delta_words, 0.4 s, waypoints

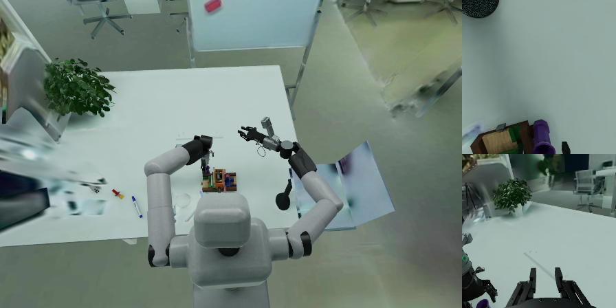R 57 1084 798, -83 15 54, 56 16 81, 26. L -142 1274 679, -1 100 1, 21 -1 98, 57. Camera 1345, 0 86 52, 100 0 0

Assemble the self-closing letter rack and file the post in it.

R right 0 open 1 L right 1 down 1 ccw 26 open 1
